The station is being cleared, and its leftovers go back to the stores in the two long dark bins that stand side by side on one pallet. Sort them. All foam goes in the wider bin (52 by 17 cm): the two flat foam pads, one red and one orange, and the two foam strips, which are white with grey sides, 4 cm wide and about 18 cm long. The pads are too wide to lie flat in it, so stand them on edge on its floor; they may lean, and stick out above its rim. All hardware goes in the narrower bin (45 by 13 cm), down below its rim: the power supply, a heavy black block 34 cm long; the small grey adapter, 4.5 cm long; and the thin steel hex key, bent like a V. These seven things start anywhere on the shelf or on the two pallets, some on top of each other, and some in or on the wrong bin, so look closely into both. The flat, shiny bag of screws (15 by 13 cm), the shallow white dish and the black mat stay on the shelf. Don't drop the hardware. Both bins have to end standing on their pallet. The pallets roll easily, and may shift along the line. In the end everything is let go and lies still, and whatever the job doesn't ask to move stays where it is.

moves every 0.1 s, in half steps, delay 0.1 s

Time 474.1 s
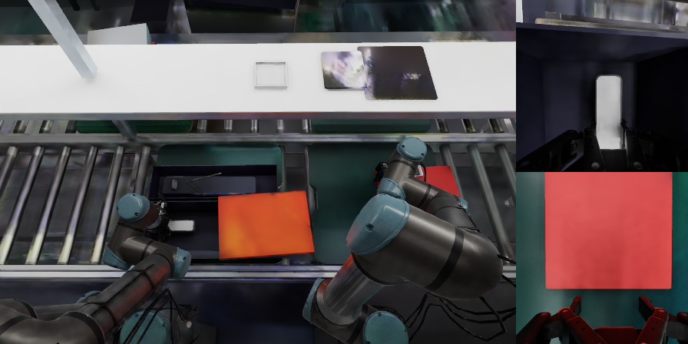C563 R604781370500600500505500400086 L418783339506599514499486599036

L500518500500500500518
L500512500500500500518
L500506500500500500518
L500502500500500500518
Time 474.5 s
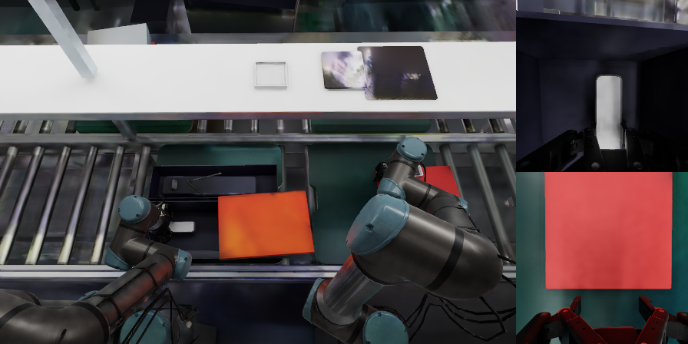C563 R604781370500600500505500400086 L418785339506599514499486599039

L500500500500500500515
hold
hold
hold
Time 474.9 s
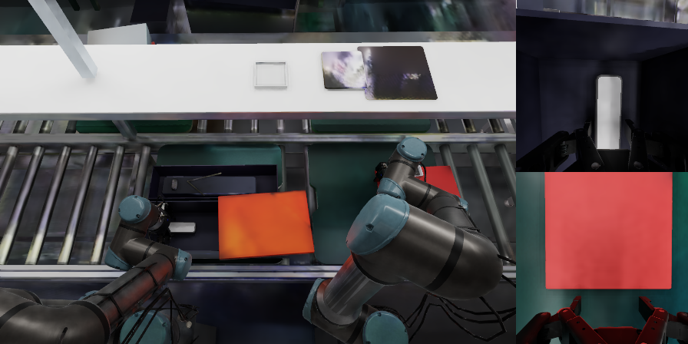C563 R604781370500600500505500400086 L418785339506599514499486599054

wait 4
L500488500
L499476498
L498466496
L498458496
L497458495
L497468497
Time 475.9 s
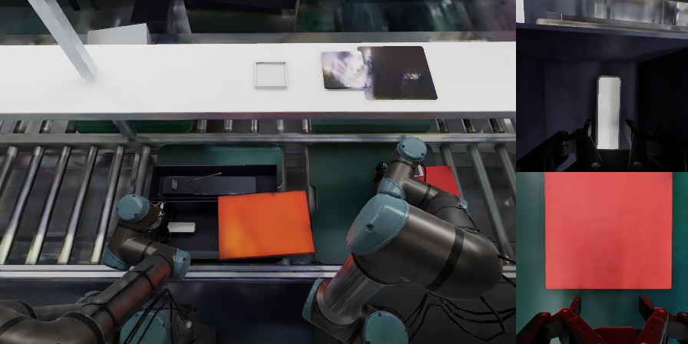C563 R604781370500600500505500400086 L418781338506599514499486599054

L497478499
L497488499
L500494500
hold
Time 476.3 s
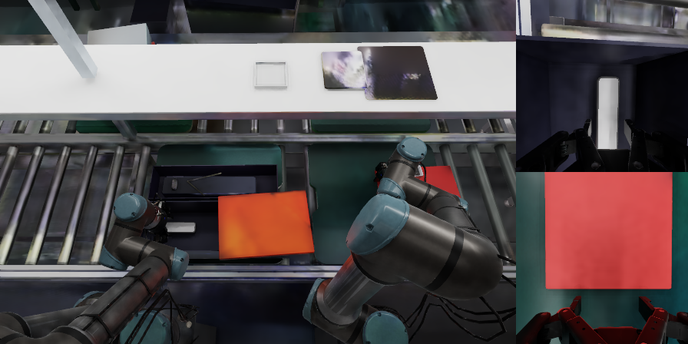C563 R604781370500600500505500400086 L418778338506599514499486599054

hold
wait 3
L478468510504494498500
L429394524512482492500
L375318520522472490500
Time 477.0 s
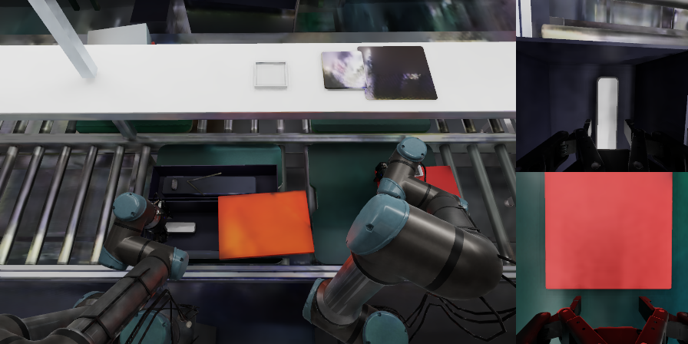C563 R604781370500600500505500400086 L417776339506599515498485599054

L384332516520474491500
L384334501521476493500
L420384493514484496500
L447426491510490498500
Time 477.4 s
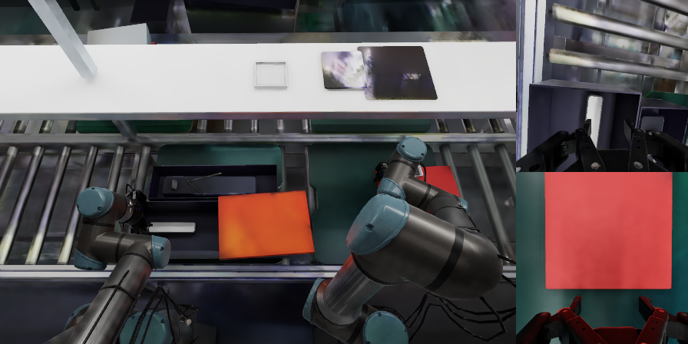C563 R604781370500600500505500400086 L403755341508597524487477596054

L471458494505494497500
L485480496
L492492497
L497496499
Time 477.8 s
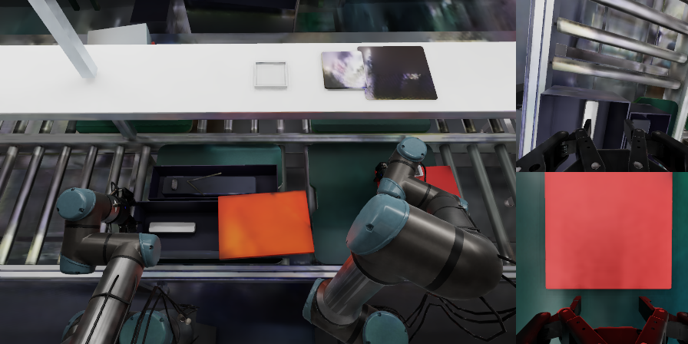C563 R604781370500600500505500400086 L399750340508596526484475596054

hold
hold
L491496504498498501500
L466482513495490503500
L427462527489480505500
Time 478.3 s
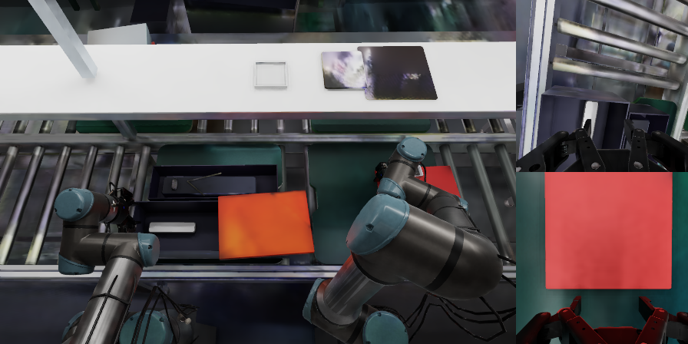C563 R604781370500600500505500400086 L398750341508596527483475595054

L380440540483468506500
L331420545478458506500
L288408541474450505500
L254402526470444503500
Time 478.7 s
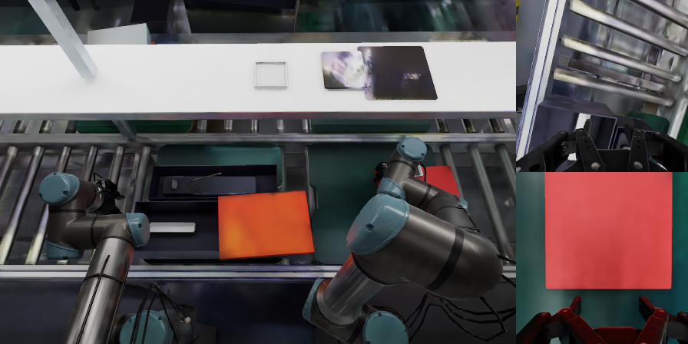C563 R604781370500600500505500400086 L383742345503598520470481594054

L302424515477456502500
L289426496476454500500
L288432479475454498500
L285436465477454498500
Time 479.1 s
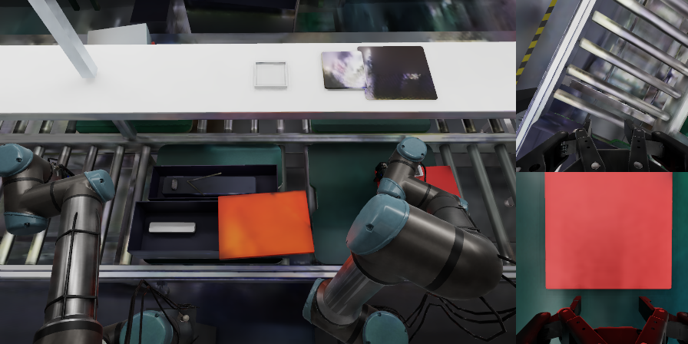C563 R604781370500600500505500400086 L357731347499599510452491587054

L301444455479458497500
L342458458483468497500
L395474467488478497500
L438486480493488499500
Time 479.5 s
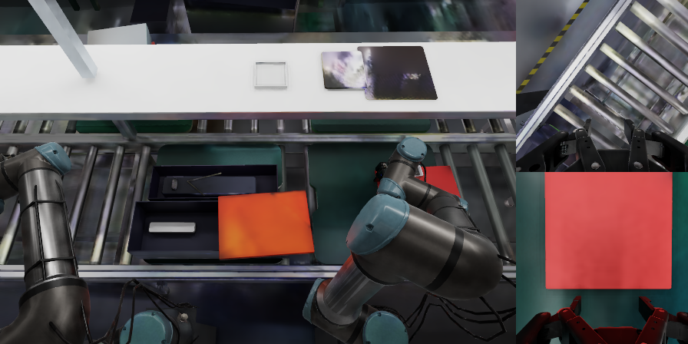C563 R604781370500600500505500400086 L334725342499600502438498578054

L469496490496494500500
L485500496
L493502499
L496502500
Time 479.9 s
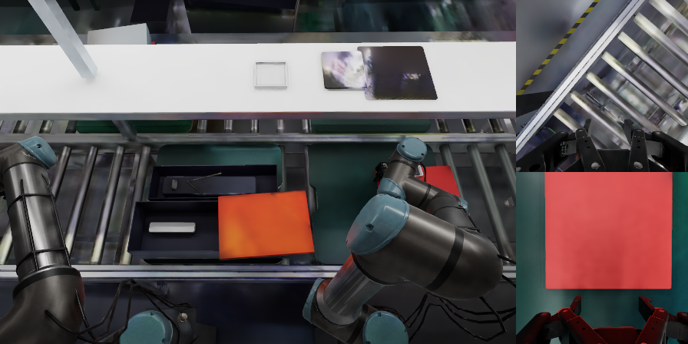C563 R604781370500600500505500400086 L331724341500600500436500577054

hold
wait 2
R501494488
R505480454
R506460404500498500500
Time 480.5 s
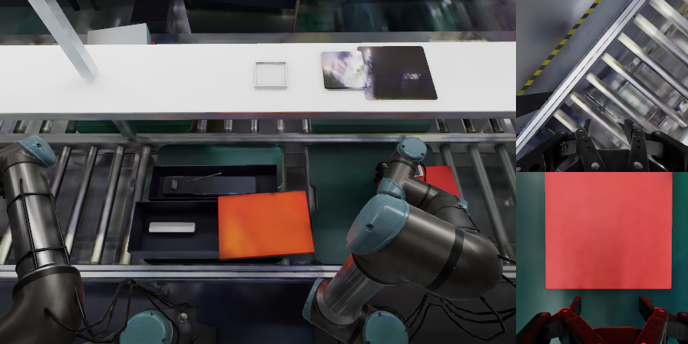C563 R604781369500600500505500400086 L330724341500600500436500577054

R504446351500496500500
R495444308500494500500
R482452286500492500500
R469470285500492500500
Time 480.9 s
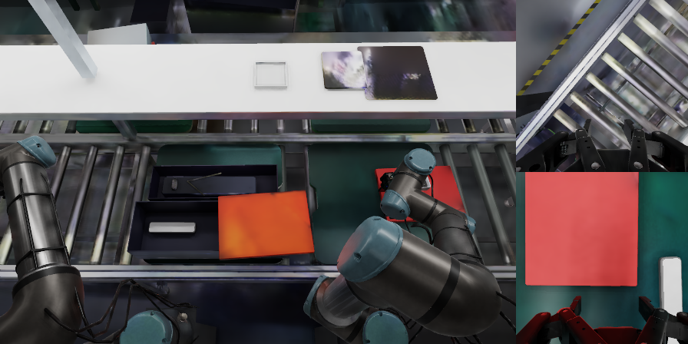C563 R604774351500600500506500400086 L330724341499600500436500577054

R462488308500494500500
R464500351
R473504403
R483506444
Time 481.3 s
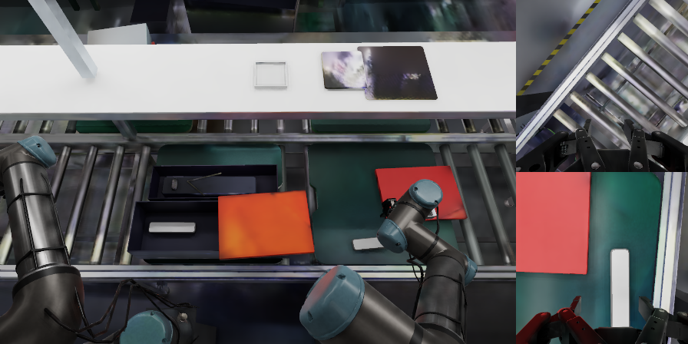C563 R600772329501600500509500400086 L330724341500600500436500577054

R491504471
R495502485
R498502492
R498502496
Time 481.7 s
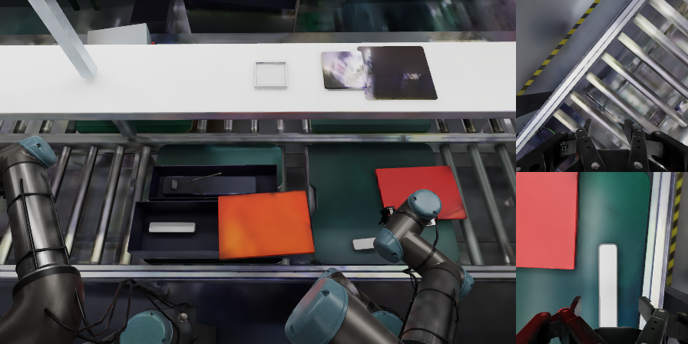C563 R599773326501600500509500400086 L330724341500600500436500577054

hold
hold
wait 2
R503512501500498500491
R503522501500500500491
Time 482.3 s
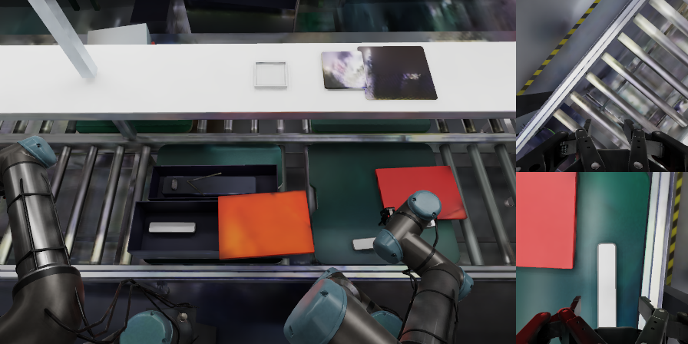C563 R599773325500600500509500400086 L330724341500600500436500577054

R504534500500500500491
R504540500
R504544500
R503542501
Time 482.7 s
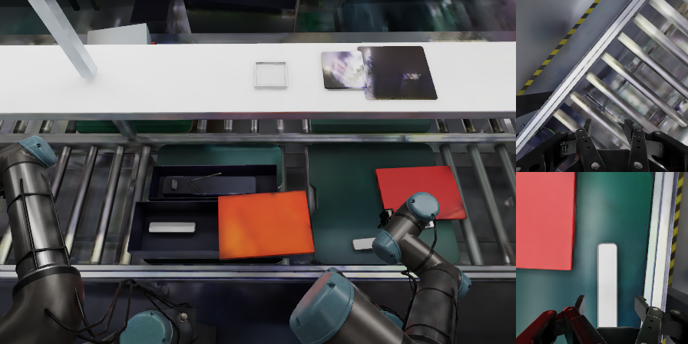C563 R600777325500600500509500400077 L330724341500600500436500577054

R502540499
R500538500
R500534500
R500532500
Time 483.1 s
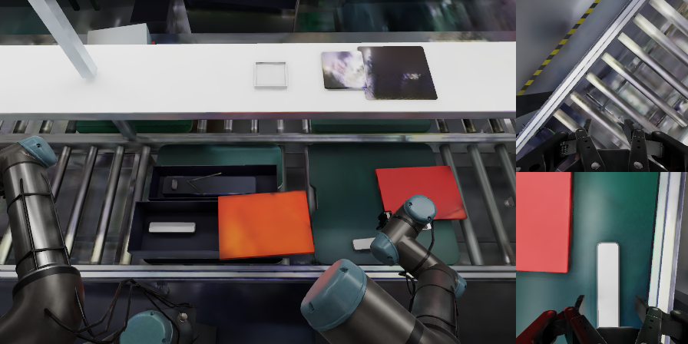C563 R600782325500600500509500400077 L330724341500600500436500577054

R500528500
R500524500
R500522500
R500516500
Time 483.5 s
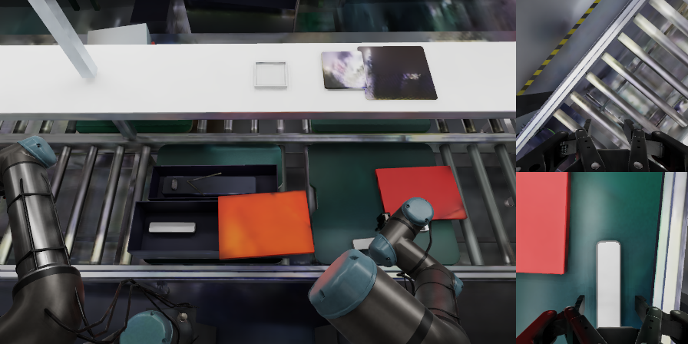C563 R600785325500600500509500400077 L330724341500600500436500577054

R500512500500500500460
R500506500500500500460
R500504500500500500460
hold
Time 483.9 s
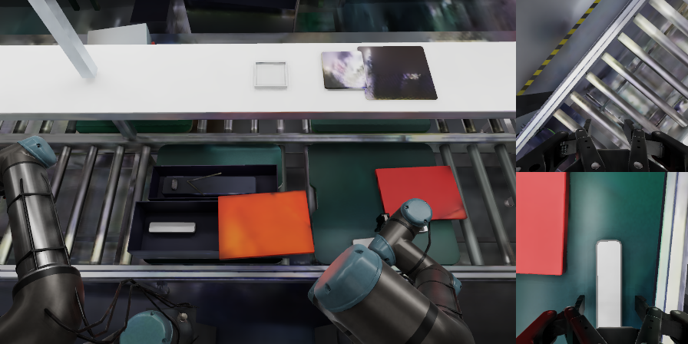C563 R600786325500600500509500400066 L330724341500600500436500577054

R500500500500500500460
R500500500500500500460
R500500500500500500463
R500500500500500500463
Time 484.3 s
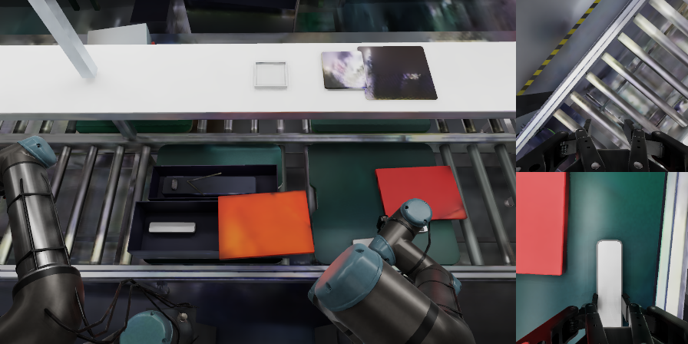C563 R600787325500600500509500400034 L330724341500600500436500577054

R500500500500500500466
R500500500500500500466
R500500500500500500466
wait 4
R500488500
R500476500
R500464500
R503464501
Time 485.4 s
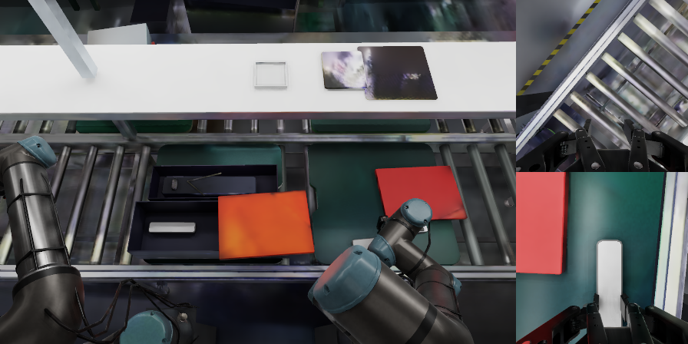C563 R600785325500600500509500400034 L330724341500600500436500577054

R503472501
R503480501
R503488501
R501492502
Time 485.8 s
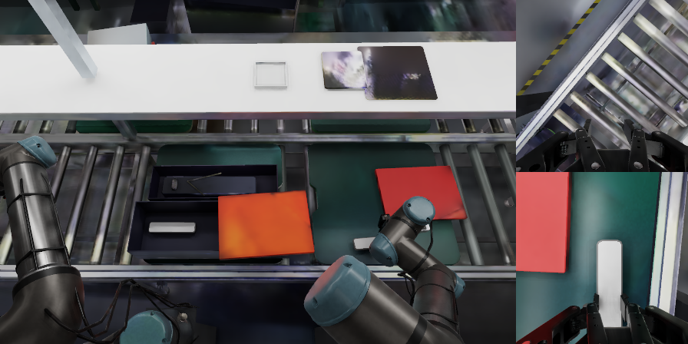C563 R600782325500600500509500400034 L330724341500600500436500577054

R501496502
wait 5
R498496505
R489484518501500497490
R475464540500502496490
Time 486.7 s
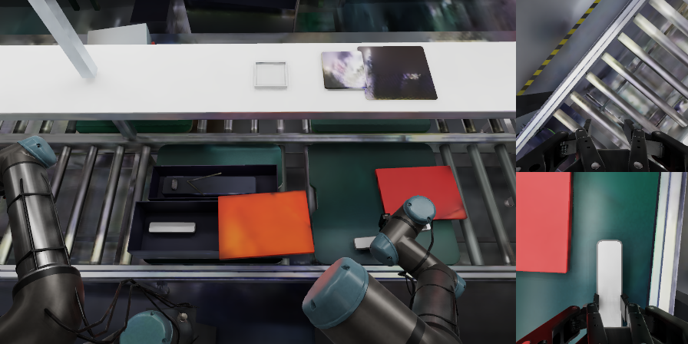C563 R600781326501600500509500400034 L330724341500600500436500577054

R454442563502504490490
R429418586503506488490
R403396600506506484490
R374378609509508482490
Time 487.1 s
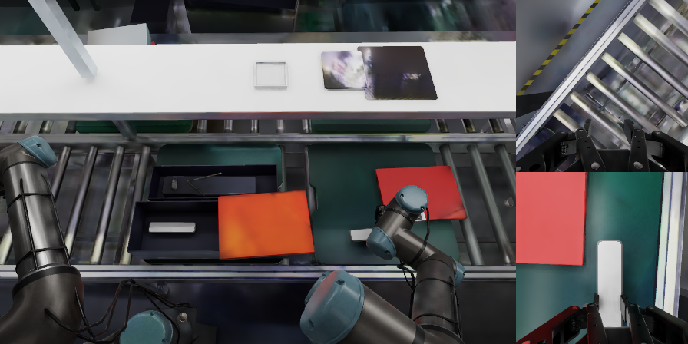C563 R594774334505600501507500400034 L330724341500600500436500577054

R349364607512508483490
R331356596515508484490
R323356580518508487490
R327366560517506490490
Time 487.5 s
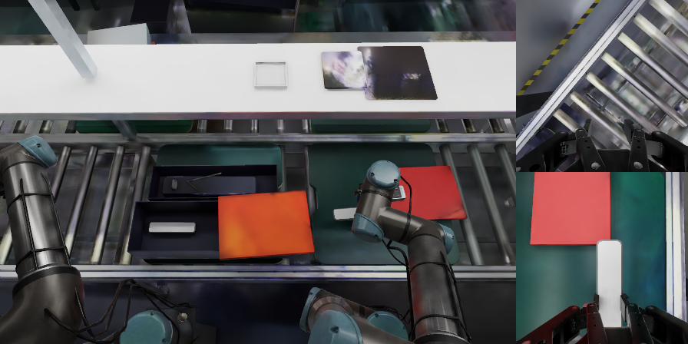C563 R576757347512599506504505400034 L330724341500600500436500577054

R347384542516506492490
R382412526513504494490
R423442514507504497490
R454466506
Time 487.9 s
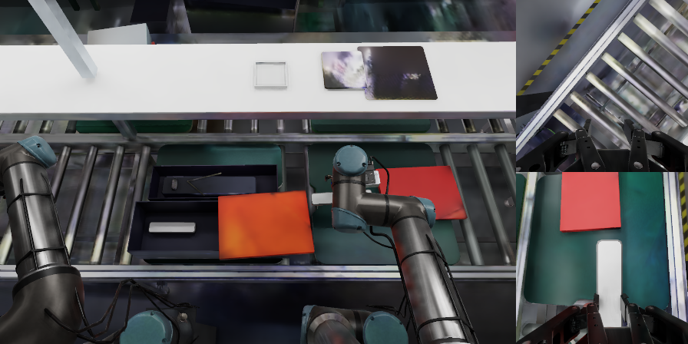C563 R559744352515598512502511401034 L330724341500600500436500577054

R477484502
R489492501
R496498500
hold
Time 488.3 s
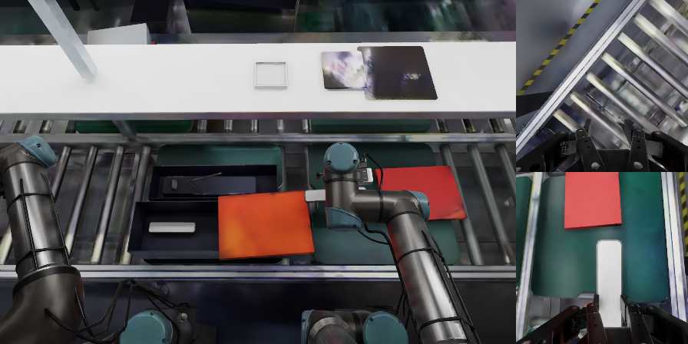C563 R556742352515598512502512401034 L330724341500600500436500577054

hold
R492500506
R464494521501498502490
R417488545504498505490
R357482568505498506490
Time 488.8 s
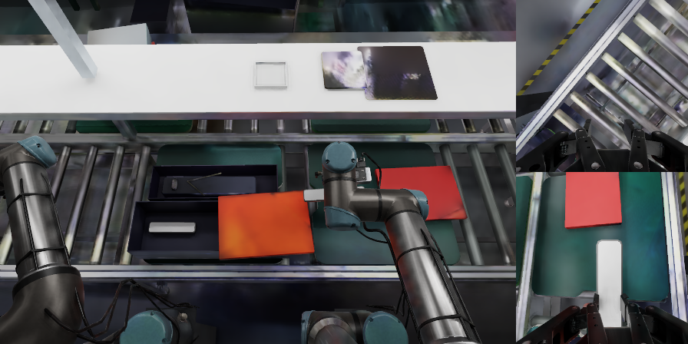C563 R553742354515598512502512401034 L330724341500600500436500577054

R291482586504498509490
R222486589505500511490
R266492566502500510490
R217502550502500510490
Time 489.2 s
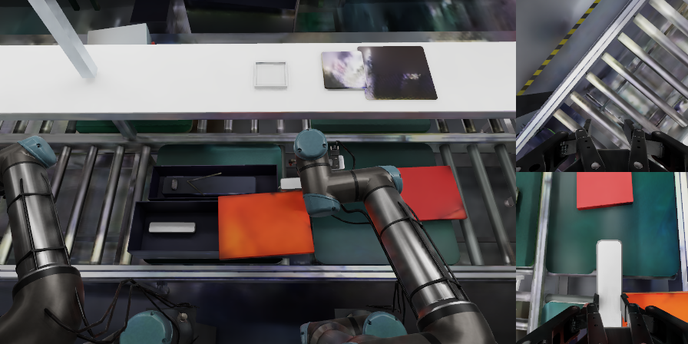C563 R528739364512598515502514401034 L330724341500600500436500577054

R288506528502500508490
R229516509501500511490
R291514500502500508490
R226528475500498509490
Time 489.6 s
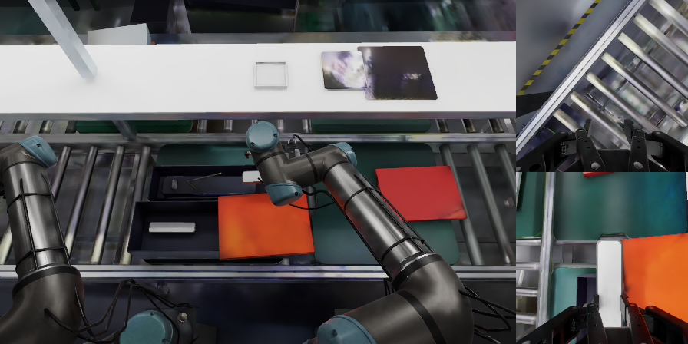C563 R499740368508598515501515401034 L330724341500600500436500577054

R288524475499498507490
R230538444499498507490
R292532451499500507490
R246544417499500507490
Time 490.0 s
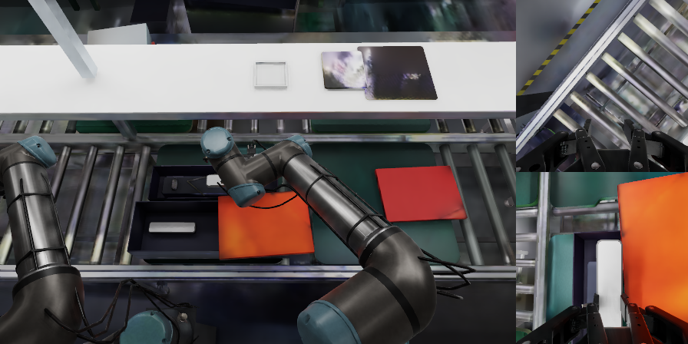C563 R469743364505599515501515401034 L330724341500600500436500577054

R307536431
R275548399498500505490
R267554377498500505490
R315546396
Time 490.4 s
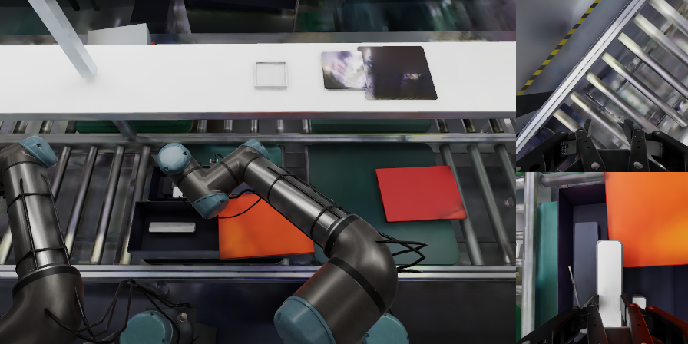C563 R443748354503599515501515401034 L330724341500600500436500577054

R329546392498500505490
R371538412
R412526437
R447518461
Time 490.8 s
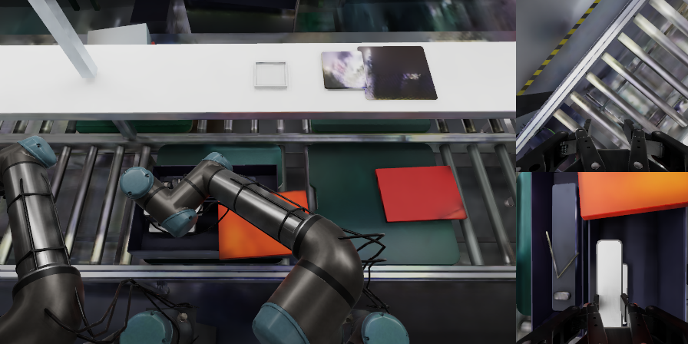C563 R424753342501599514500514401034 L330724341500600500436500577054

R472510478
R487506491
R494504496
R497502499
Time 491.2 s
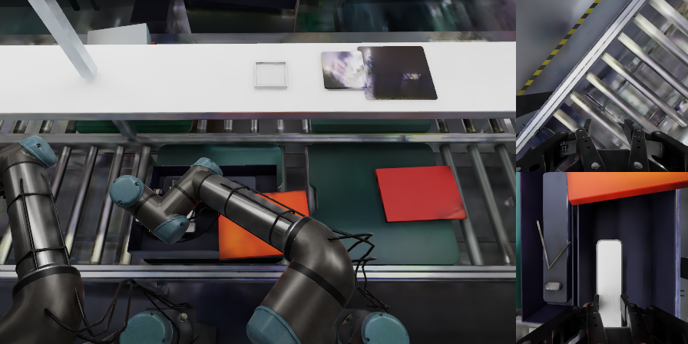C563 R420754339501599514500514401034 L330724341500600500436500577054

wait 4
R500512500
R502524499
R501536497
R503544497
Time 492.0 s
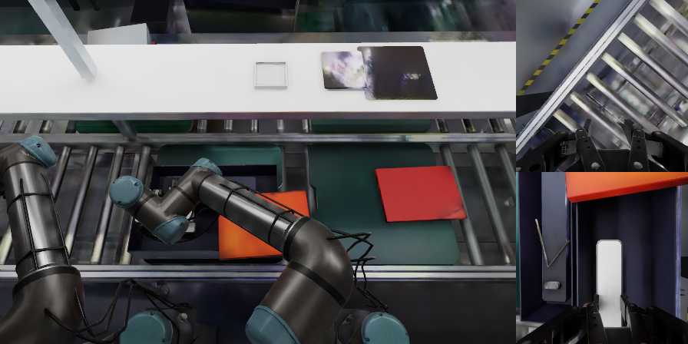C563 R420756339500599514500514401034 L330724341500600500436500577054

R503548497
R503550497
R502552495
R500546496
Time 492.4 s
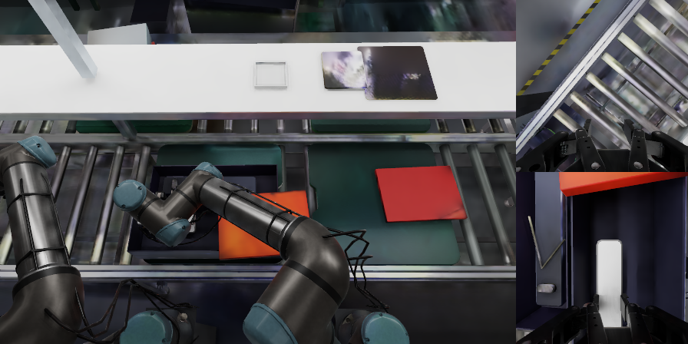C563 R420762339500599514500514401034 L330724341500600500436500577054

R500546496
R501548497
R501548497
R501550497
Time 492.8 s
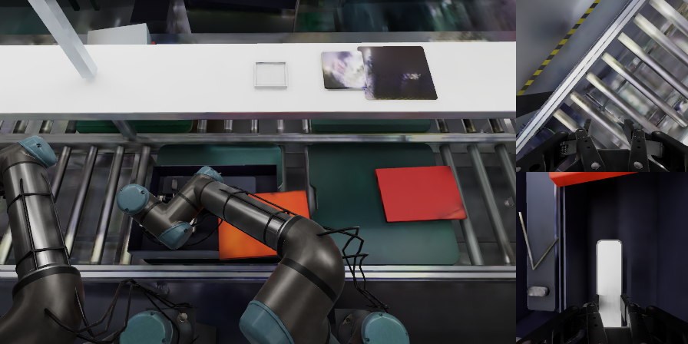C563 R420767339500599514500514401034 L330724341500600500436500577054

R501552497
R501550497
R501550497
R502546499
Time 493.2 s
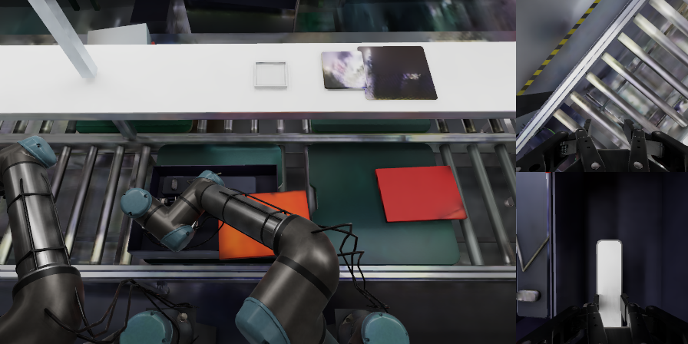C563 R420773339500599514500514401034 L330724341500600500436500577054

R502536499
R502530499
R504524498
R504518498500500500521
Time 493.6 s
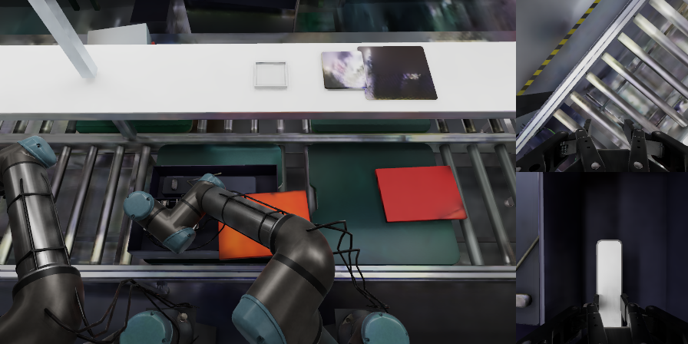C563 R420777339500599514500514401034 L330724341500600500436500577054

R504512498500500500521
R502508499500500500521
R502504499499500498521
R502504499499500498520
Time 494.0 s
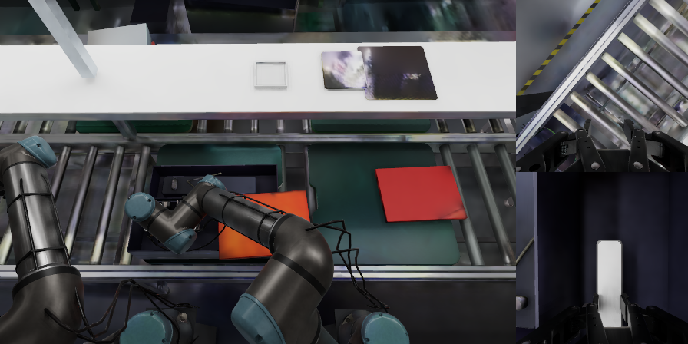C563 R420778339500599514500514401051 L330724341500600500436500577054

hold
hold
hold
hold
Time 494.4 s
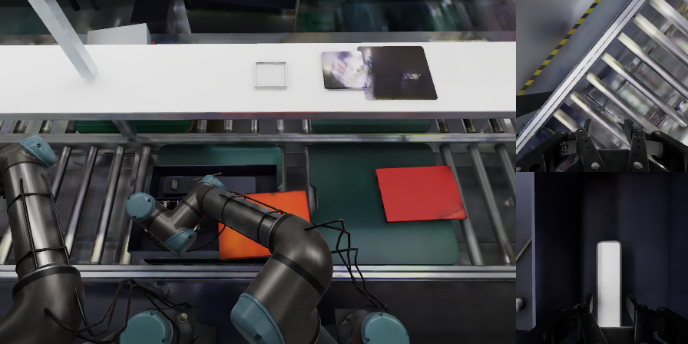C563 R420779338501599514501514401055 L330724341500600500436500577054

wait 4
R499488498
R500476496
R499464494
R499454494
R499456494
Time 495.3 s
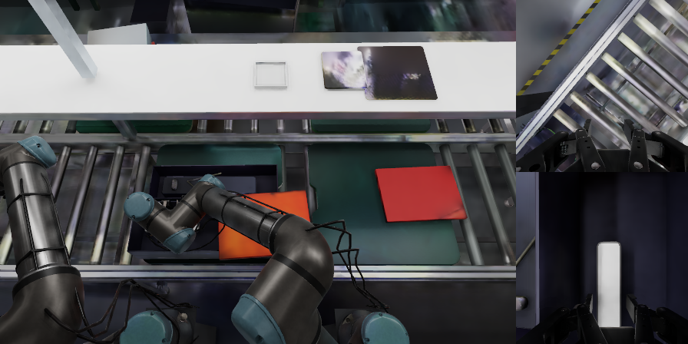C563 R420776338501599514501514401055 L330724341500600500436500577054

R499458494501500502533
R499458494501500502533
R498468496501500502533
R498476496500500500533
